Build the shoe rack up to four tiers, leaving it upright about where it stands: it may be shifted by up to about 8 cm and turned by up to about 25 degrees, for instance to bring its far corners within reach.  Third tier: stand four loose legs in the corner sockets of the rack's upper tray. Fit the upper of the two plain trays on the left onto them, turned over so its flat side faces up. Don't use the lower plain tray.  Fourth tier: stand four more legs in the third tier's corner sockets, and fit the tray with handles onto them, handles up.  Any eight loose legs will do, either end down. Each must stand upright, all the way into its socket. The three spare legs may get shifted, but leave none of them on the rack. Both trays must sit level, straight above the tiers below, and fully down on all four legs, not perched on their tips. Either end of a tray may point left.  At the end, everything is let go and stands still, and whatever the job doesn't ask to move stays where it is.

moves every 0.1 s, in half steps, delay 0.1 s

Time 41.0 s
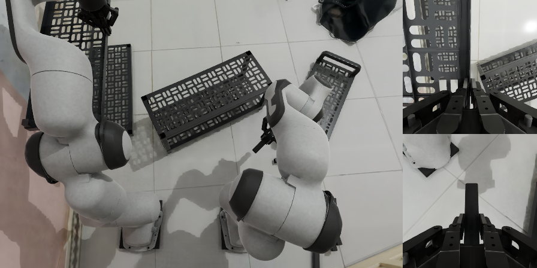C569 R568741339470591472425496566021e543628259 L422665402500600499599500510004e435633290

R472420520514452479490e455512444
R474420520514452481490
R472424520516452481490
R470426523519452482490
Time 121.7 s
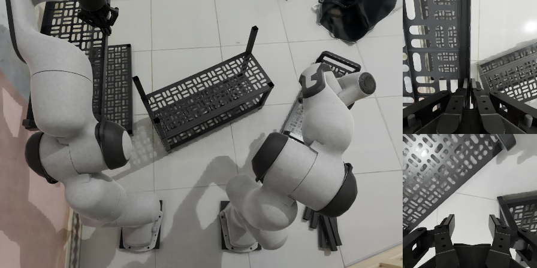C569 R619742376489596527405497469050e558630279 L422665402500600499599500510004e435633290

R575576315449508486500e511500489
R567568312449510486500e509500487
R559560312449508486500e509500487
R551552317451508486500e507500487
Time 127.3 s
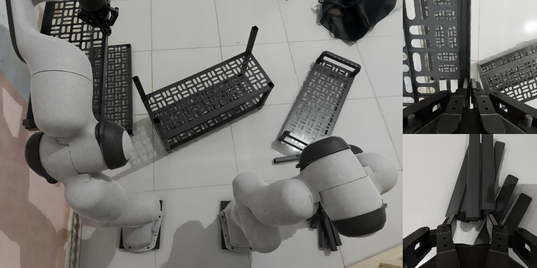C569 R645784277508587451402499481045e580635274 L422665402500600499599500510004e435633290

R500508498
R500508498
R500506498
R500506500
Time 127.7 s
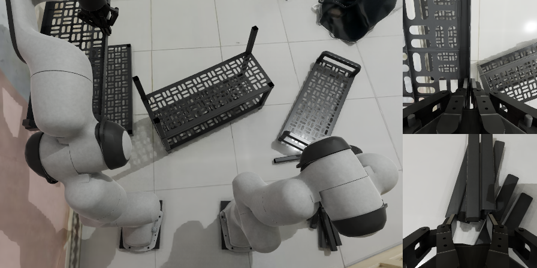C569 R645785277508587451401500483045e580635274 L422665402500600499599500510004e435633290

hold
hold
hold
hold
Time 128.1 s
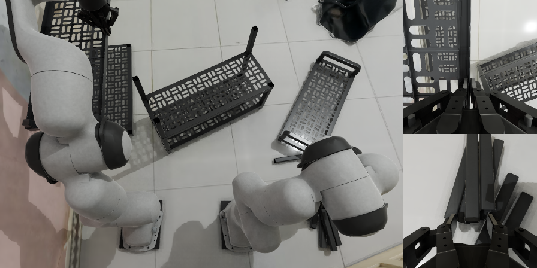C569 R645786277508587451401500483045e581636275 L422665402500600499599500510004e435633290

hold
hold
R501498490
R501498484
R502498480
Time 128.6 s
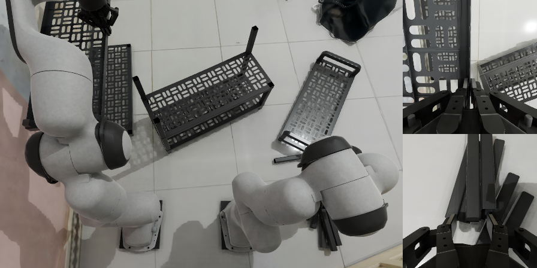C569 R645786277508587451401500483045e581636275 L422665402500600499599500510004e435633290

R502498478
R500500478
R500500478
R499500482
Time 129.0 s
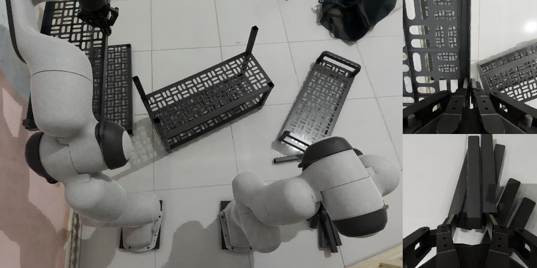C569 R646785274509586450401501484045e581636274 L422665402500600499599500510004e435633290

R497500486
R495500492
R494500495
R494500497
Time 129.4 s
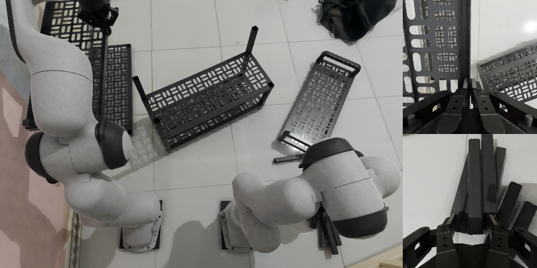C569 R646786273509586451401501484045e581636274 L422665402500600499599500510004e435633290

R494500497
R494498499
R496496500500498500460
R498496502500498500460
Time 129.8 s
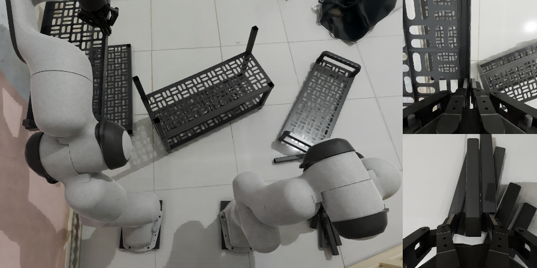C569 R646786272508587451401500484041e581636273 L422665402500600499599500510004e435633290

R500494502500500500460
R500494502500500500467
R500494500500500500476
R500496500498500500479
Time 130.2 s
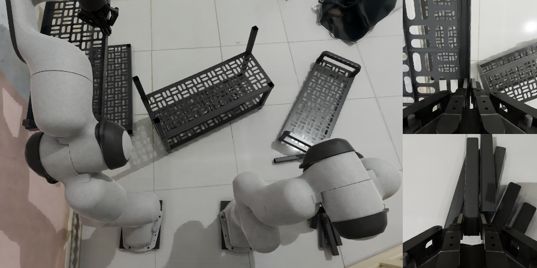C569 R646786272508587451401500483021e581635273 L422665402500600499599500510004e435633290

R498498500498502500479
R498498500498502500479
hold
hold
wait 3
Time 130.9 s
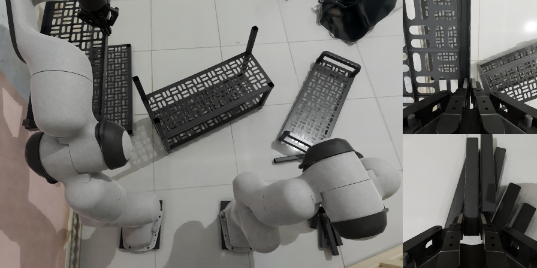C569 R646785272508587451401500483021e581635273 L422665402500600499599500510004e435633290

hold
hold
hold
hold
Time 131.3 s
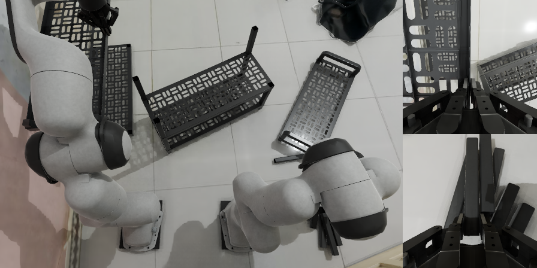C569 R645785272508587450401499483021e580635273 L422665402500600499599500510004e435633290

R500478500
R500454500
R499416510504498500490
R494384521508496501490
R482370548518492502490
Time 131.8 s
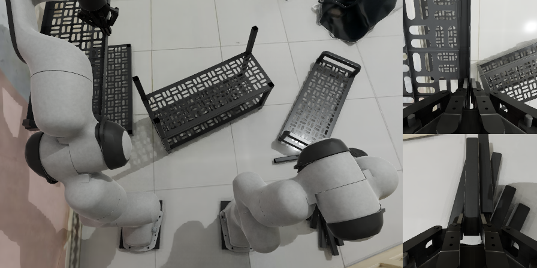C569 R646778274506587451401499486021e573633272 L422665402500600499599500510004e435633290

R470366573526488504490
R459372590533486505490
R454378596537486505490
R452382598539486507490
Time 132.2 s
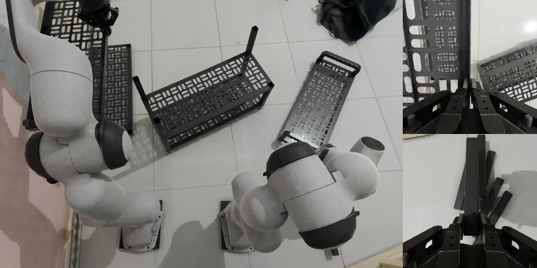C569 R642759287505594465402499482021e555629267 L422665402500600499599500510004e435633290

R454386596541486507490
R454388596543486508490
R456388596543486508490
R460388598545486508490
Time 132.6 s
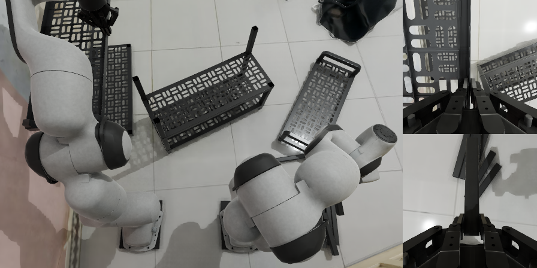C569 R634742304502599486403499477021e539629260 L422665402500600499599500510004e435633290

R462390599545486508490
R462392603545488510490
R465396605543488512490
R465400607543488512490
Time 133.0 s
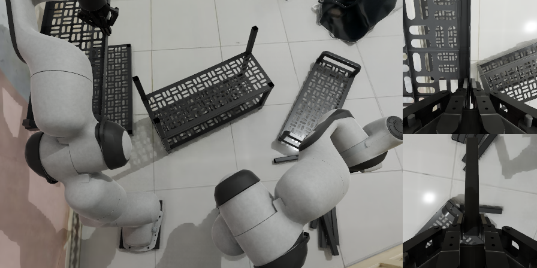C569 R626726321496599509404499471021e532631253 L422665402500600499599500510004e435633290

R465402609541488513490
R465408611541490513490
R465410613541490515490
R470424601537492513490
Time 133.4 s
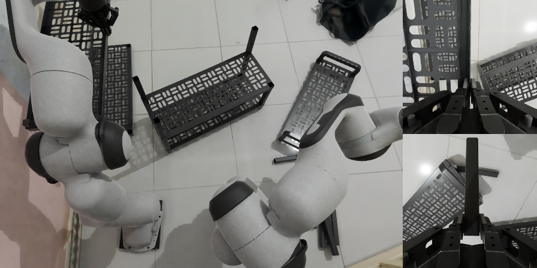C569 R617712339488595530406499466021e531632248 L422665402500600499599500510004e435633290

R477438586533492511490
R482448576529494510490
R496464552521496506490
R496468552521496506490
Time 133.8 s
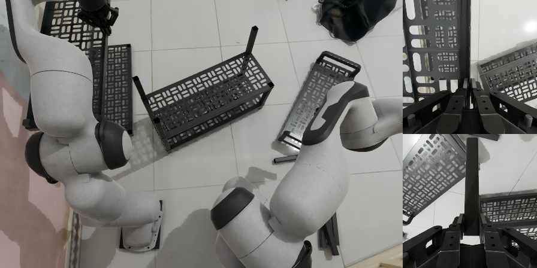C569 R609703353480587545408499461021e533632246 L422665402500600499599500510004e435633290

R497468560521496506490
R492464571525496508490
R503472558518498504490
R503476562520500504490
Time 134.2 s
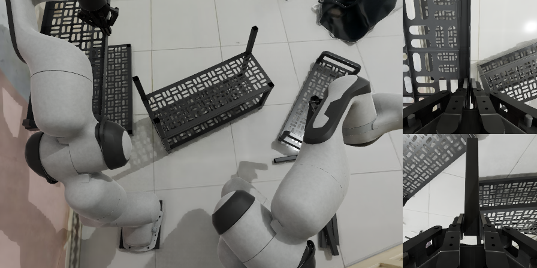C569 R603698361474581552409498458021e534632245 L422665402500600499599500510004e435633290

R502478568521500506490
R495476579525498508490
R505484564518500504490
R503486566518500504490
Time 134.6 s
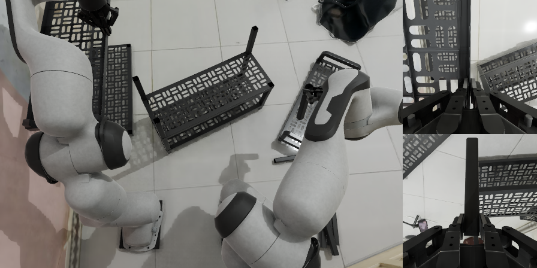C569 R597693371469574560410498456021e536631245 L422665402500600499599500510004e435633290

R500486570518500504490
R491482579523500506490
R501490564516502505490
R497492566516502503490
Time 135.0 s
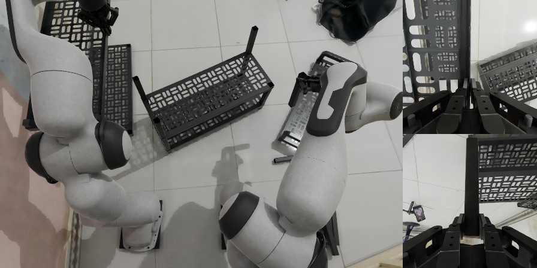C569 R590689380463565566412498453021e539631246 L422665402500600499599500510004e435633290

R494494569516502503490
R484492578518502504490
R493498565514502503490
R492506569514502503490
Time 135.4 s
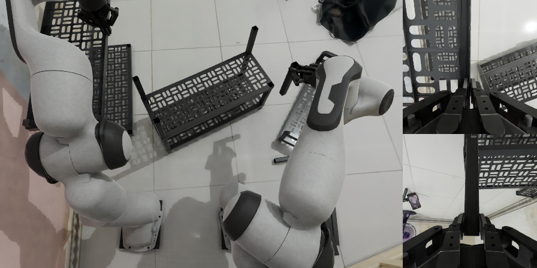C569 R582686388459557571413498451021e541630248 L422665402500600499599500510004e435633290

R492510571514504503490
R494514569514504501490
R504534554508506499490
R519548539504506498490
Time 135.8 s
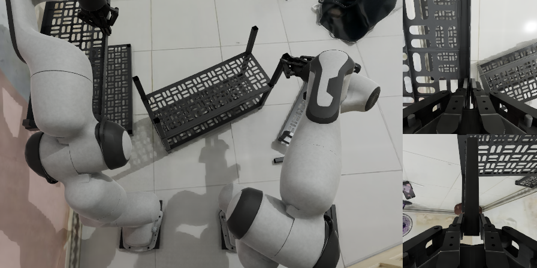C569 R575686396455550574414498449021e543629251 L422665402500600499599500510004e435633290

R532554527502506496490
R536554519500508494490
R537548515500508494490
R535544511500508494490
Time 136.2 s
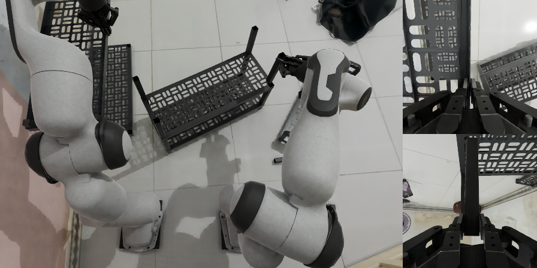C569 R575691398454549574414498449021e545629254 L422665402500600499599500510004e435633290

R533540507500508494490
R533540505500508494490
R533542505498508494490
R535544505498508494490
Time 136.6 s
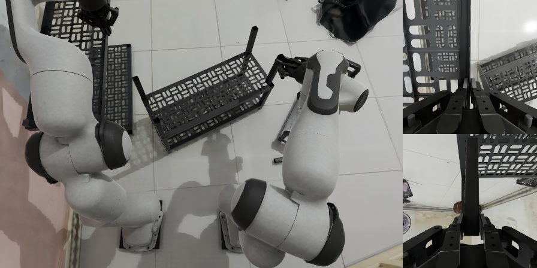C569 R575693399454548575414498449021e546629255 L422665402500600499599500510004e435633290

R535540505498508494490
R535534505498508494490
R535528505498508494490
R535526505498508494490
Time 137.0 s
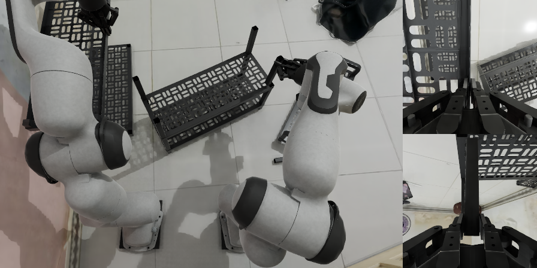C569 R575695399454549575414498449021e546629256 L422665402500600499599500510004e435633290

R535524505500508494490
R535524505500508494490
R528522504498506496490
R518516502
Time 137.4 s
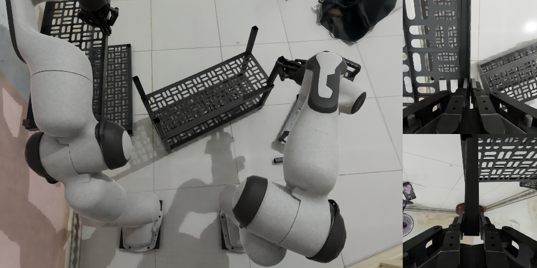C569 R578697399457550576413499451021e546628257 L422665402500600499599500510004e435633290

R510506501
R504500502
R500494500
R500494500
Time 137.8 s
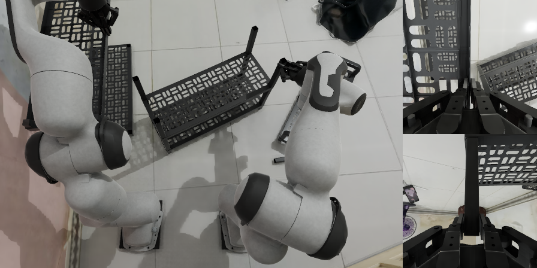C569 R579699399458550576412499452021e547628258 L422665402500600499599500510004e435633290

R500494500
R500498502
R500502504
R500504504
R502506504
R502506504
R502506502
R502506502
R502508502
R502512502
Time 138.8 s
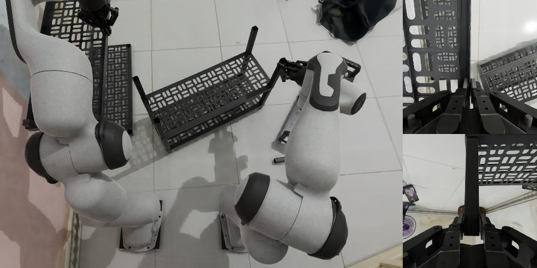C569 R579699400458550576412499452021e547628258 L422665402500600499599500510004e435633290

R500514502
R500520502
R498522502
R498522500
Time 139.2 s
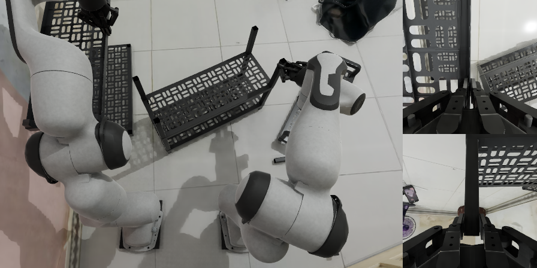C569 R579701400458550575413500452021e548628259 L422665402500600499599500510004e435633290

R500524498
R500524496
R500522496
R500520496
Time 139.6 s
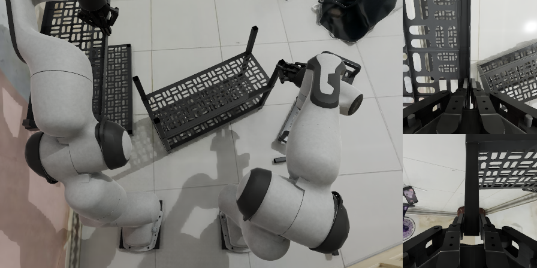C569 R579704400458551575413499451021e548628261 L422665402500600499599500510004e435633290

R500518496
R500514496
R500512494
R500512494
